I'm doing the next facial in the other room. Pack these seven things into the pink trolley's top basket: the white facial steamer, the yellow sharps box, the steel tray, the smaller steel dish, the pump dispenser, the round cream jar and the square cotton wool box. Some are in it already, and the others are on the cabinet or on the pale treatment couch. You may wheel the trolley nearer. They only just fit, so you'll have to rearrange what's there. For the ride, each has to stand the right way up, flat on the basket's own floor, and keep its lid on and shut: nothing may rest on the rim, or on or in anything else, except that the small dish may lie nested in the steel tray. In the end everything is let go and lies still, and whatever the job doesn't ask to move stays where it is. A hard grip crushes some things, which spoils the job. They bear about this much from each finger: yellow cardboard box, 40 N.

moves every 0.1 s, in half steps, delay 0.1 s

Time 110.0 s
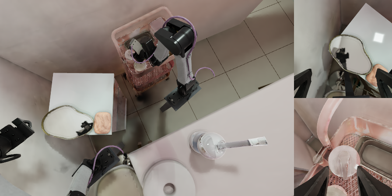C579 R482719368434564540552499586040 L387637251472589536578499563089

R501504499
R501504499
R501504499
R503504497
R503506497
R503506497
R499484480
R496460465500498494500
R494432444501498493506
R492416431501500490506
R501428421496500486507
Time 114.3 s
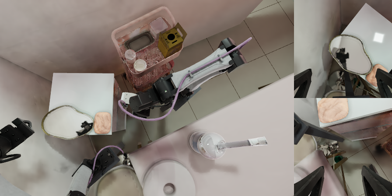C579 R489675268453585479511529595053 L387637251472589536578499563089

R539496462500502484500
R547498459502500483500
R555492444500496482500
R542494462502500486500
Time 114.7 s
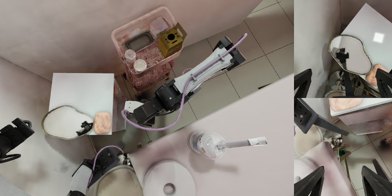C579 R496673258459587474507532595053 L387637251472589536578499563089

R543496469502502486500
R552496463503500484500
R561492452503496481500
R546494466503500487500
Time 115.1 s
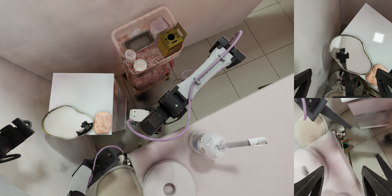C579 R503671250465589470505533594053 L387637251472589536578499563089

R548496473505502486500
R559498470506500484500
R567494458506496484500
R551496473506498487500
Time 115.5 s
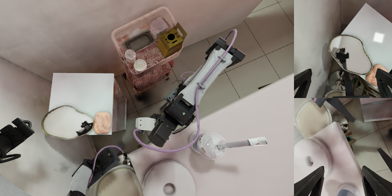C579 R512669242472591468502534594053 L387637251472589536578499563089

R551498479508500488500
R560496478509500487500
R575494467508496485500
R555496480508500488500
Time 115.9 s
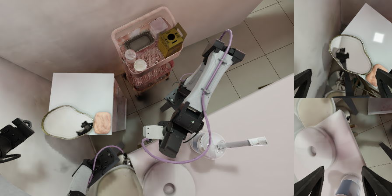C579 R521667235479592467499534594053 L387637251472589536578499563089

R554498487509502490500
R563498486511500488500
R577496480512496487500
R559498488511500491500
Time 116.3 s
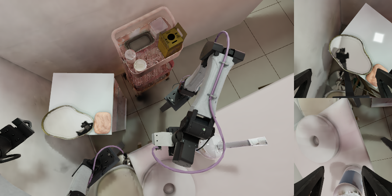C579 R531665229485593467496533594053 L387637251472589536578499563089

R559500494512500492500
R566500495514500491500
R576498490514498491500
R556500497514500494500
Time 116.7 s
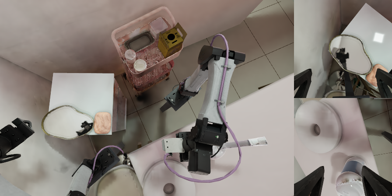C579 R542663225491594468493532595053 L387637251472589536578499563089

R557502502514502494500
R565502502517500493500
R579500498517498493500
R560502502515498495500
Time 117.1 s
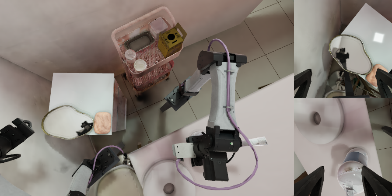C579 R553662222496595470490530595053 L387637251472589536578499563089

R559506509514500496500
R563506513514500496500
R574504510515498498500
R583506512515498498500
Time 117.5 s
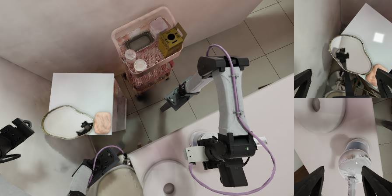C579 R565661220500596472487527595053 L387637251472589536578499563089

R580508518517500499500
R568510523517500499500
R565512529517502502500
R567514536517502502500
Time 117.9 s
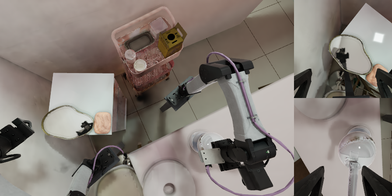C579 R580661220504597475483525595053 L387637251472589536578499563089

R560514537516502503500
R562516542516500506500
R556516539515502508500
R552516538515502508500
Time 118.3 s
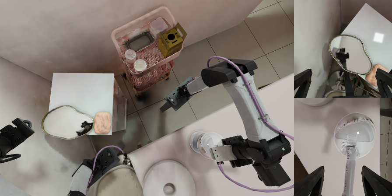C579 R592662224507598479479522595053 L387637251472589536578499563089

R529514531512504508500
R519512527510506509500
R517512526509506511500
R518512524509504511500
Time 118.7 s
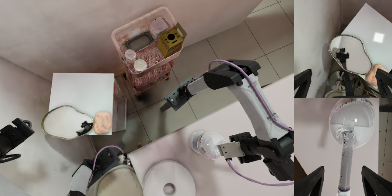C579 R600663227508598482478520596053 L387637251472589536578499563089

R514514523509502511500
R506512521509504511500
R503510518508504512500
R503510518508502512500
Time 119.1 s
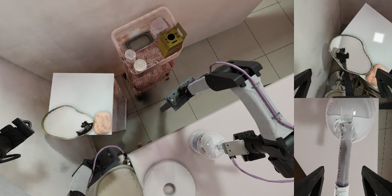C579 R605664229508598483478518596053 L387637251472589536578499563089

R503510518508502512500
R500512518508502512500
R495510517508502512500
R490510515508502512500
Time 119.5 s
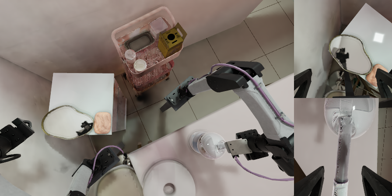C579 R608664230508598484477518596053 L387637251472589536578499563089

R487510512506504514500
R485510511506504514500
R485510511506502514500
R484508512505502512500
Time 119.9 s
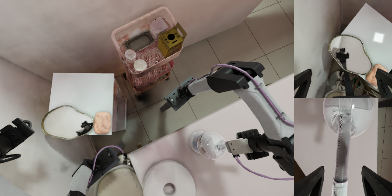C579 R608664231507599485478517596053 L387637251472589536578499563089

R485508511505502510500
R488504508503502508500
R493504505
R496502502
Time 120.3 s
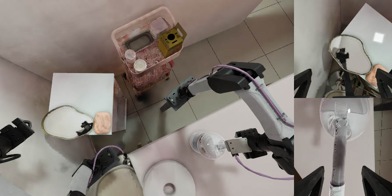C579 R607665232503599487478514597053 L387637251472589536578499563089

hold
hold
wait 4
R507516493506498508500
R512532487511498518500
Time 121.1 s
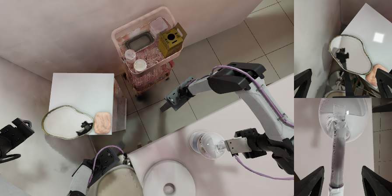C579 R606665232501599487478513597053 L387637251472589536578499563089

R516550482516498527500
R515558486519498533500
R502550494514500526500
R492544501510500519500
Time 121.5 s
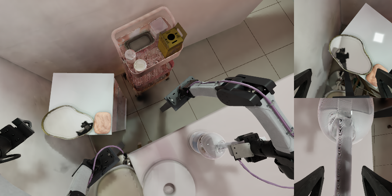C579 R610674228490599494475503597053 L387637251472589536578499563089

R483524507505500512500
R485526508503500508500
R485534508503500505500
R488538508
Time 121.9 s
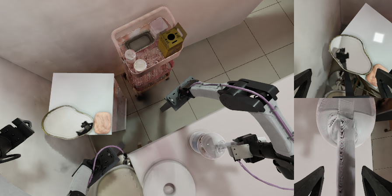C579 R610677228485599496475500597054 L387637251472589536578499563089

R492526503
R496520499
R494520500
R493524502
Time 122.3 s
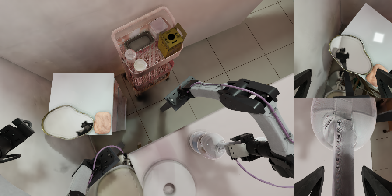C579 R609681228484599497475499597054 L387637251472589536578499563089

R492524503
R493522502
R493518502500500503460
R493512502500500503460
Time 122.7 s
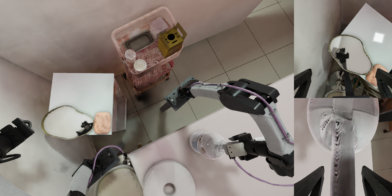C579 R609684229484599497475499597044 L387637251472589536578499563089

R493508502500500503465
R493508502500500503472
R493508502500500503472
R493508502500500503472
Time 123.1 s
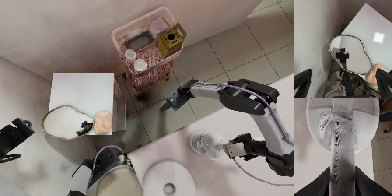C579 R609684229484599497475499597029 L387637251472589536578499563089

R493508502
R494508500
R494508500
R494508500
R494508500
R494508500
R494508500
R494508500
R494508500
R494508500
R494508500
R494508500
R494508500
R487498499
R480490498
R474482496
R467472495
R460464494
R454456494
R449448497499502507490
R445440499498502511490
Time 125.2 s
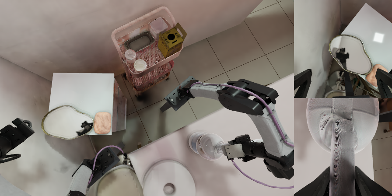C579 R607684227485599498476499597029 L387637251472589536578499563089

R441434504497504519490
R434426505496506523490
R427418507495508527490
R424414507493508529490
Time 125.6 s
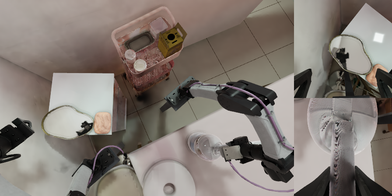C579 R603683226483599499478497598029 L387637251472589536578499563089

R420410506491508532490
R414404504488508535490
R422410500486506533490
R432414498486504531490
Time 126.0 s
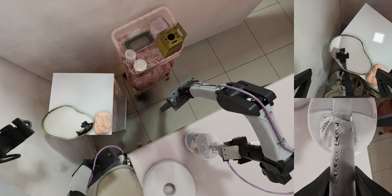C579 R599680227479598502482494598029 L387637251472589536578499563089

R441420501487502526490
R448424502487500523490
R448428505489500522490
R448428505489500522490
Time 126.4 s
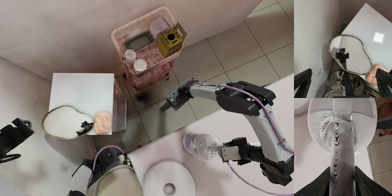C579 R597679226477597501483495598029 L387637251472589536578499563089

R449432506490500523490
R450440509490498523490
R451452510494498522490
R457468513497498521490
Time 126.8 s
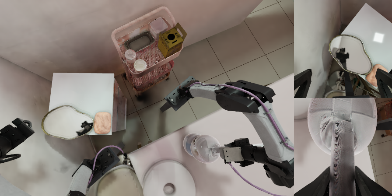C579 R596673225475597497484499599029 L387637251472589536578499563089

R467484510503498518490
R475496510504498517490
R484500509506498511490
R489502509506498508490
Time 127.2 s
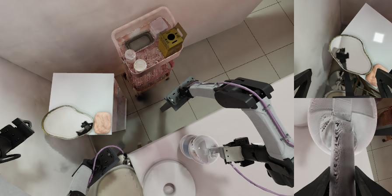C579 R592670225470595494484501599029 L387637251472589536578499563089

R491502510506498505490
R491504510506498505490
R491502510506498505490
R491502510506500505490
R491502510506500505490
R491502510506500505490
R491502510506500505490
R491502510506500505490
R491502510506500505490
R465498515506504502490
R440494519506510500490
R415490526507516495490
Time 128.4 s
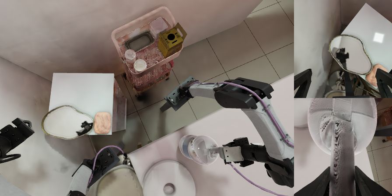C579 R591670225470595495485501599029 L387637251472589536578499563089

R403478534505518491490
R435476531502510491490
R447478530502508489490
R449486527502508486490
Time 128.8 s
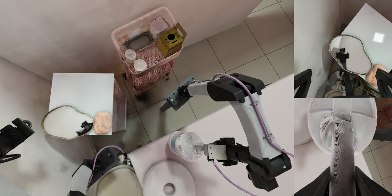C579 R574668228469595500497499600029 L387637251472589536578499563089

R467496519500506484490
R454496518500510484490
R450496517500510484490
R467498513498506485490
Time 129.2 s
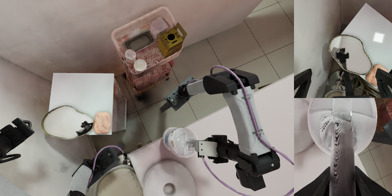C579 R565666231471596504503497600029 L387637251472589536578499563089

R458498517498508485490
R454498518496508486490
R451500516495508485490
R443500516494512486490
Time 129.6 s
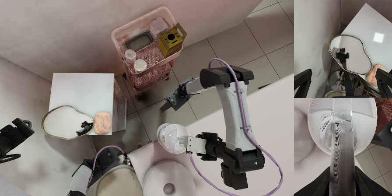C579 R554665234473596507510496599029 L387637251472589536578499563089

R440502516492512488490
R447502512492510488490
R447504515491510489490
R447504515490510491490
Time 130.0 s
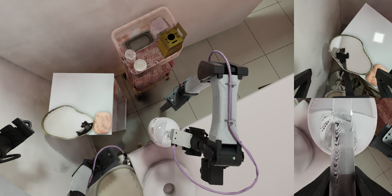C579 R541664240475596511521494598029 L387637251472589536578499563089

R450504512487508491490
R447504515485508492490
R444504517484510494490
R448504513484508494490
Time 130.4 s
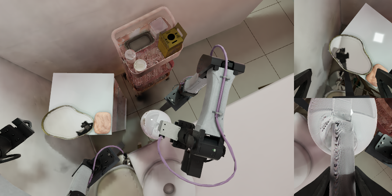C579 R531663248478596515529492595029 L387637251472589536578499563089

R447504517483510495490
R447504517481508497490
R447506515480508498490
R447506517479508500490
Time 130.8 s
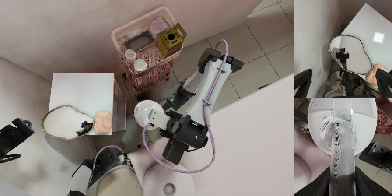C579 R522662258481596519538489592029 L387637251472589536578499563089

R446506519479508503490
R447506515478508504490
R444506517476508506490
R443504522476508508490
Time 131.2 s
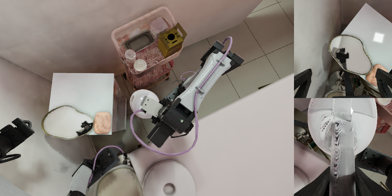C579 R515662269485597522546487588029 L387637251472589536578499563089

R443506519476508508490
R445506520477508511490
R443506525475508513490
R443506522475506516490
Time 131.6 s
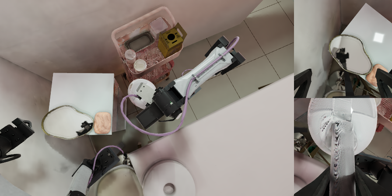C579 R511661281490597523554486583029 L387637251472589536578499563089

R443504525475506516490
R442504526476506518490
R439504523476506521490
R442506529476506521490
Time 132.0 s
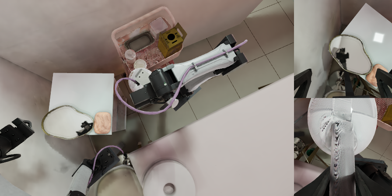C579 R510661294494597524561484578029 L387637251472589536578499563089

R441504533476504524490
R438504528477504525490
R438504533479504530490
R436502536481504531490
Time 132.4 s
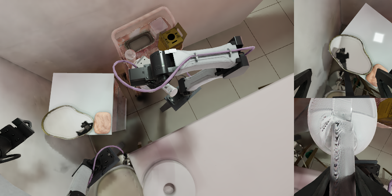C579 R512660306499597524567483572029 L387637251472589536578499563089

R431502535481502534490
R430502542482502535490
R429502550485502538490
R426502547485502541490
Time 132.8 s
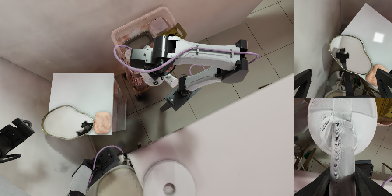C579 R516660317504597522572482567029 L387637251472589536578499563089

R425502554488500543490
R422500561490500545490
R417500555491498546490
R411500558496496547490
